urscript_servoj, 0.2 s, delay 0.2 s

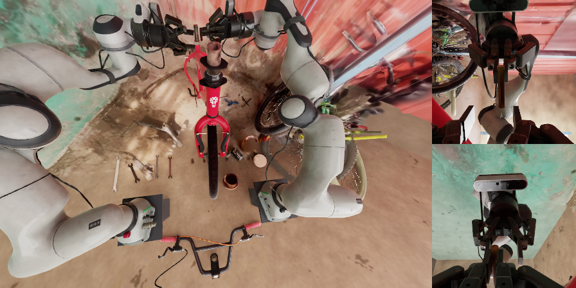R joints -8 70 47 -31 47 90 -2, 726 -48 756, -24 97 0, -1 0 -100, 9. L joints 19 52 -51 -67 -54 107 14, 689 1 748, -18 -98 0, -1 0 100, 50. Camera 102 -11 1106, 30 -9 -95, -12 -99 6
servoj([-0.1319, 1.2153, 0.8130, -0.5410, 0.8285, 1.5650, -0.0283]) # right
rq_move(228) # right
servoj([0.3305, 0.9160, -0.8911, -1.1781, -0.9456, 1.8714, 0.2435]) # left
rq_move(108) # left

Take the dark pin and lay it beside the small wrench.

rq_move(255) # right
servoj([0.2076, 0.9813, -0.8552, -1.0268, -0.9359, 1.8851, 0.1894]) # left
rq_move(110) # left
